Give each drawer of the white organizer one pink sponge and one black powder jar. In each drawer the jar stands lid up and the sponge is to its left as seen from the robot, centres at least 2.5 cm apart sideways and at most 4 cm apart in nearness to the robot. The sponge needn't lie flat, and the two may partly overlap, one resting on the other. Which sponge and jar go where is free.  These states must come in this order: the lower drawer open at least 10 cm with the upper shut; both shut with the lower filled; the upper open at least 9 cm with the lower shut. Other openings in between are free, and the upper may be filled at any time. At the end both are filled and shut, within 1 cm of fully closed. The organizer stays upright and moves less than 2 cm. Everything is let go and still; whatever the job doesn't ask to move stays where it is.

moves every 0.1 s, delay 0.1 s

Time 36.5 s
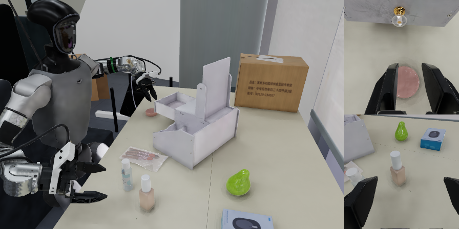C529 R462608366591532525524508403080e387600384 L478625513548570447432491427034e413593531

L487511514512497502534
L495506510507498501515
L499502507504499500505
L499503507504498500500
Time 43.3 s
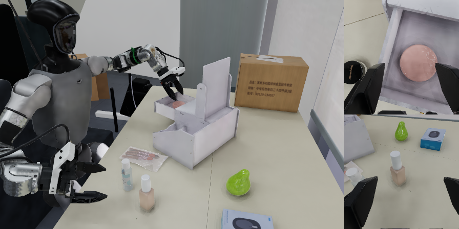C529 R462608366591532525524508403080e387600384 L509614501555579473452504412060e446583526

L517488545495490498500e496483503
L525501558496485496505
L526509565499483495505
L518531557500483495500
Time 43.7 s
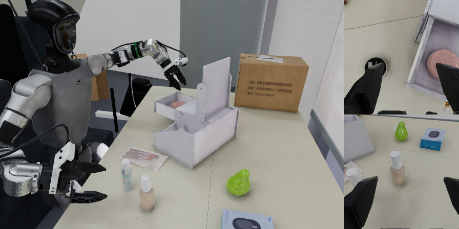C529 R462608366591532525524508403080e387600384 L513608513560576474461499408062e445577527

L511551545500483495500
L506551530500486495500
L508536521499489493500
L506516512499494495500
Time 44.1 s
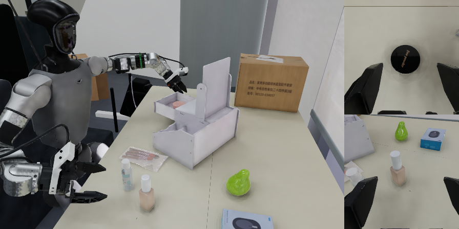C529 R462608366591532525524508403080e387600384 L518625530567573487482499402065e445585526

L503507507500497498500
L501500505
hold
hold
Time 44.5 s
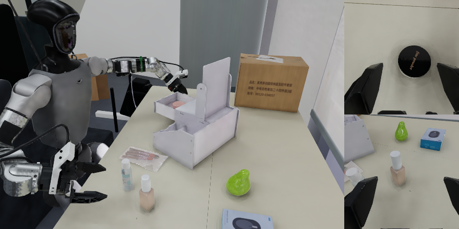C529 R462608366591532525524508403080e387600384 L519628533570571489486499401065e445588525

hold
hold
hold
L505510494
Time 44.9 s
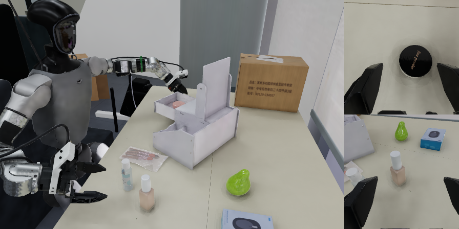C529 R462608366591532525524508403080e387600384 L519628533570571490486499401065e446588524

L509520490501499500500
L510526490
L508524496
L505521500
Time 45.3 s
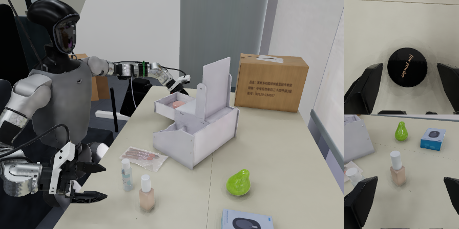C529 R462608366591532525524508403080e387600384 L522634529570570489486499401065e448591522

L503520502
L501513502501499501470
L500507501501499501470
L499502501500500500481
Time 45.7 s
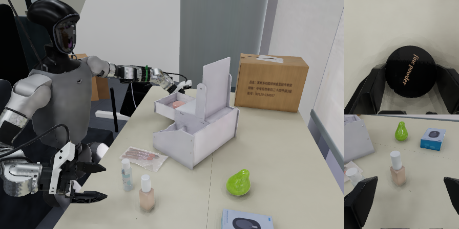C529 R462608366591532525524508403080e387600384 L524640529570570491487500401054e451593518

L499502500500500500484
L499502499500500500484
L499502499500500501484
L498486499
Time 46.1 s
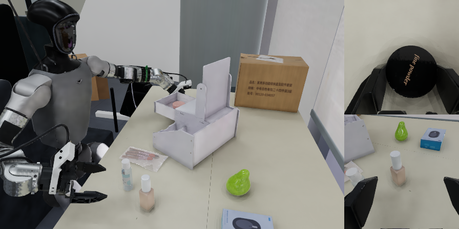C529 R462608366591532525524508403080e387600384 L524640529571570491487500401051e451593519

L496471500
L499451497499505500490
L504439491495510498490
L502437487495515499490
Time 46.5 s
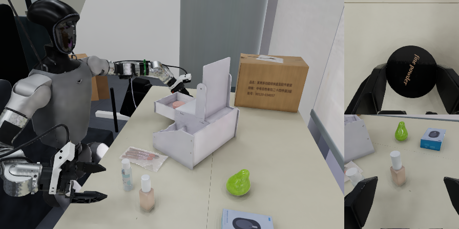C529 R462608366591532525524508403080e387600384 L523629531569572492484504401051e450588522

L498443486497518501490
L492460484501519503490
L489474482503519503490
L485488473504523503490
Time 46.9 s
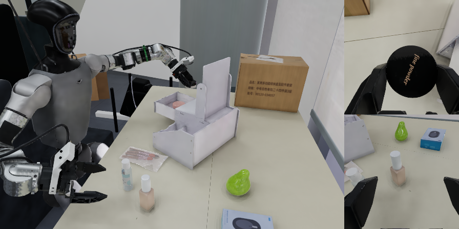C529 R462608366591532525524508403080e387600384 L523610524566570473463499407051e451578522

L485489465503527502490
L483493458503531501490
L480497456503532501490
L479497453502533500490
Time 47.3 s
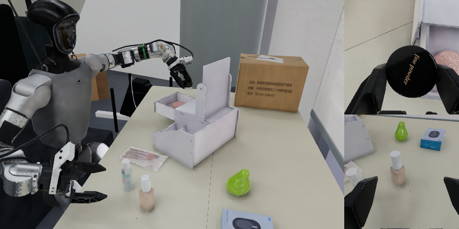C529 R462608366591532525524508403080e387600384 L518607514554573458440499420051e450577523

L478498453502533501490
L478499453502533501490
L479499452502533501490
L481499458502529500490
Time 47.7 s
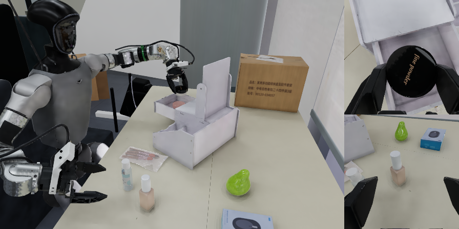C529 R462608366591532525524508403080e387600384 L510607497533575442413499450051e451577523

L484499465502525500490
L490498481501515500490
L497498491500507499490
L500497499
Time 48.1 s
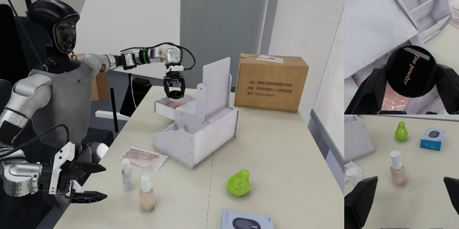C529 R462608366591532525524508403080e387600384 L504608484512576436402498479051e454578520

L502496499
L501496499
L502496500
L502497499
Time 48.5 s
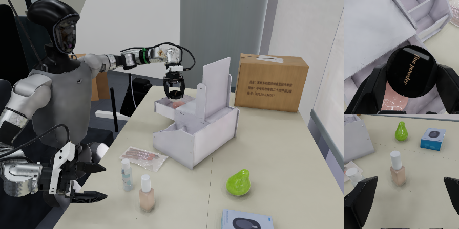C529 R462608366591532525524508403080e387600384 L503608484512576436402498480051e454578520

L501497500
L501498500
hold
hold
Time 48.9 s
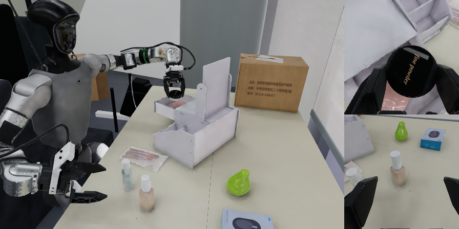C529 R462608366591532525524508403080e387600384 L504607484512576436402499480051e454578520

hold
L501511498500503500490
L502523495500507500490
L501532494501506501490
L500536496501503501490
L500529498
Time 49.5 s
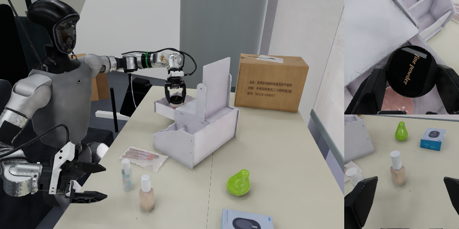C529 R462608366591532525524508403080e387600384 L504612482509575435401499486051e455581518

L500523498
L500513499
L499508499
L499504500501500501514
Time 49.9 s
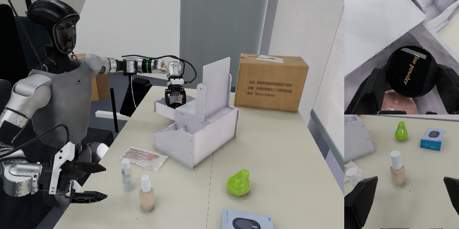C529 R462608366591532525524508403080e387600384 L505620482509576435401500486051e455584518

L498504500501500501508
L498503500501500501506
L498503499
L498490503500499501500
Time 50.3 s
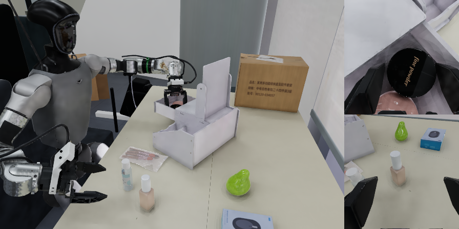C529 R462608366591532525524508403080e387600384 L505621482509576435401500486059e455584518

L498477506500498501500e497482506
L499466509499494500500e494477509
L496463505497492502500
L495477499495494503500
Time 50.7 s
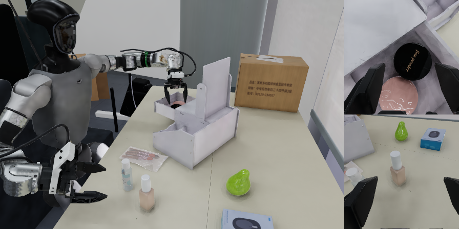C529 R462608366591532525524508403080e387600384 L505613486514579440402502481059e454579520

L496487495495497502500
L497495494495500502500
L498496495496500501500
L499496495496500501500
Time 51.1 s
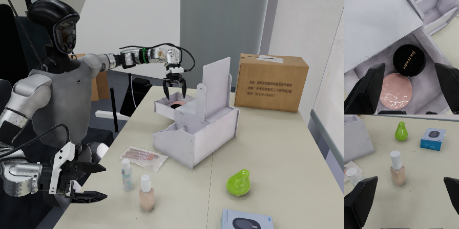C529 R462608366591532525524508403080e387600384 L505610487515578440403501477059e453577521

L499496495496500501500
L498496495497500501500
L499497497
L500498498
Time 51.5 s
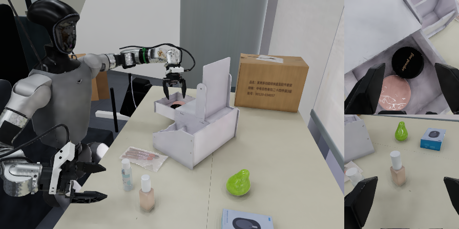C529 R462608366591532525524508403080e387600384 L504609486514577438403499477059e453577521

hold
hold
hold
hold
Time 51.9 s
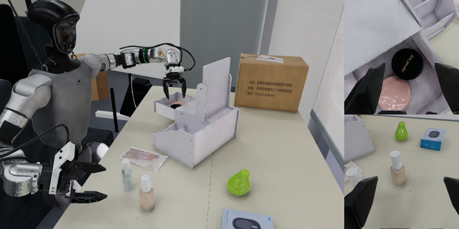C529 R462608366591532525524508403080e387600384 L504609485514577437403499477059e453577521

L497500512493497497460
L494499524486493494460
L493495533479489490474
L496487531475489487493
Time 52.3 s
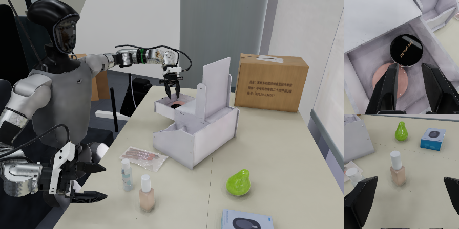C529 R462608366591532525524508403080e387600384 L502612492519572433404498470024e448577525

L498483535473487484500
L499481540472486482500
L499482541473484482500
L499485539473485483500
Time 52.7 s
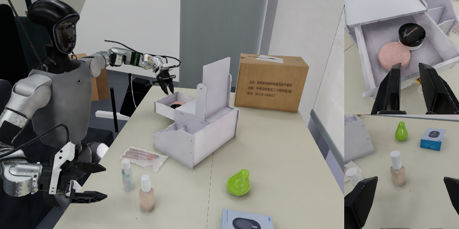C529 R462608366591532525524508403080e387600384 L499611505539545420411497455021e439578529

L499505528484487489500
L500523519495489495500
L501532507503492501500
L503535501505493503500
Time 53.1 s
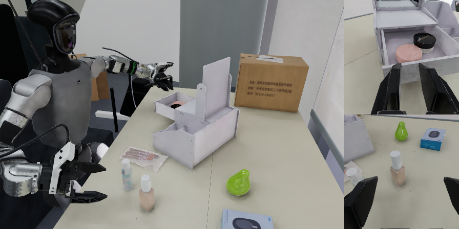C529 R462608366591532525524508403080e387600384 L499612513556522420418498443021e437586530

L506527492506496505500
L509520487508499506500
L516513478509499508500
L522512473511498509500
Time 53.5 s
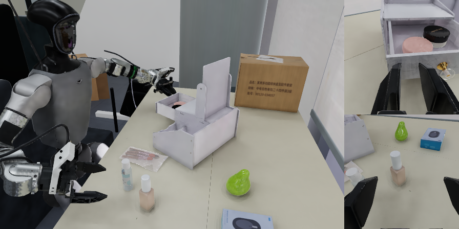C529 R462608366591532525524508403080e387600384 L504616510561524425423498437020e438589528

L527512468513496510500
L529514466513496511500
L525514472513497509500
L519516478512497509500
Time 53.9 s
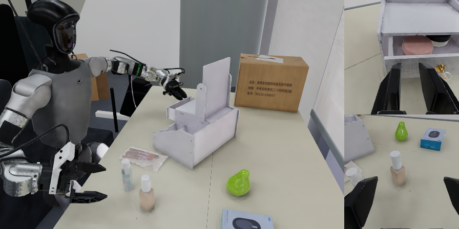C529 R462608366591532525524508403080e387600384 L516616498563534430426497433020e443586526

L512517486509498507500
L510515489507500505500
L505513496506501502500
L501510500506501501500
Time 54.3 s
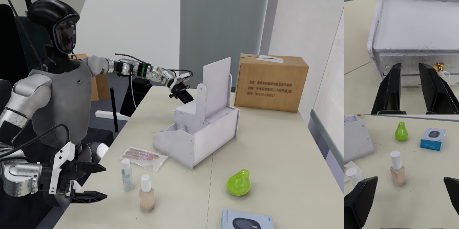C529 R462608366591532525524508403080e387600384 L522618491562541433428496431020e448587523

L490503513505501501500
L483496524505501501500
L483487539503501500540
L488479542499501499540
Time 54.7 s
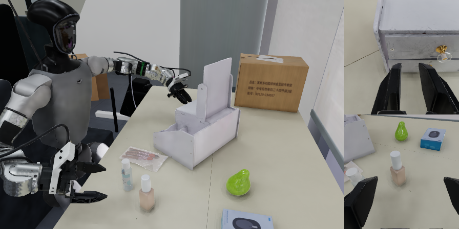C529 R462608366591532525524508403080e387600384 L519619496561546436428499430020e447586524

L495480543499500498540
L497486540500499499527
L498494524501500500515
L497503513503500502505
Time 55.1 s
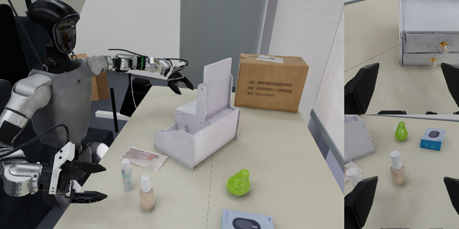C529 R462608366591532525524508403080e387600384 L517610510563541434428498431076e446583525

L496508506505501503500
L496509504505501503500
L496509504505501502500
L496510503505500503500
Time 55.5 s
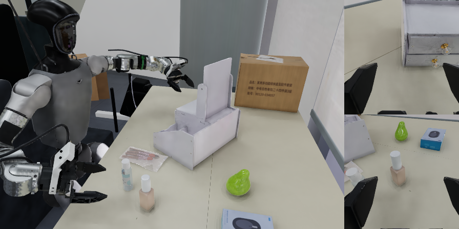C529 R462608366591532525524508403080e387600384 L517609511563540433428498431079e447583525

L497508503504500502500
L498504502
L500501503
hold
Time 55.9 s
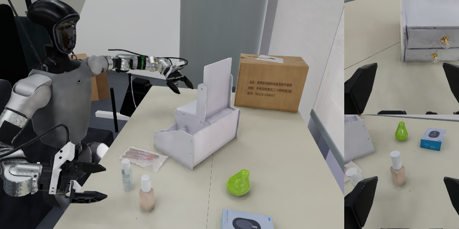C529 R462608366591532525524508403080e387600384 L517611511561544434427499431079e446583525

hold
hold
hold
hold
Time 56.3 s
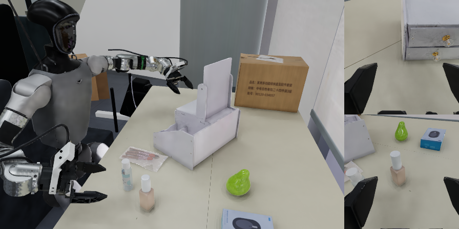C529 R462608366591532525524508403080e387600384 L516612512561545435428499431079e446583525

hold
hold
hold
hold
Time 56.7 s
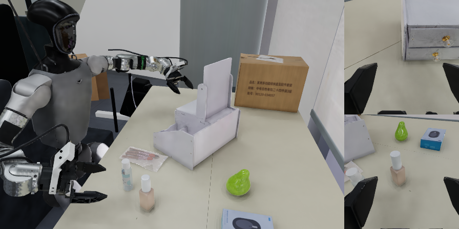C529 R462608366591532525524508403080e387600384 L517612512561544435427499431079e447583525

hold
hold
hold
hold
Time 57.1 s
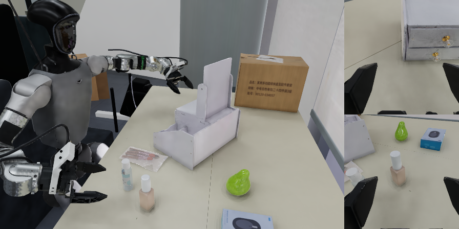C529 R462608366591532525524508403080e387600384 L517612512561544435427499431079e447583525

hold
hold
hold
hold
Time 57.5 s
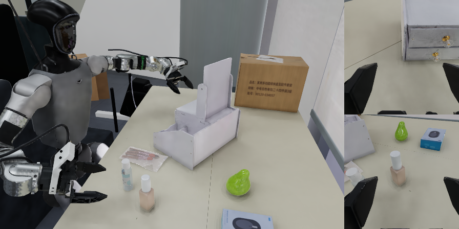C529 R462608366591532525524508403080e387600384 L517612512561544435427499431079e447583525

done
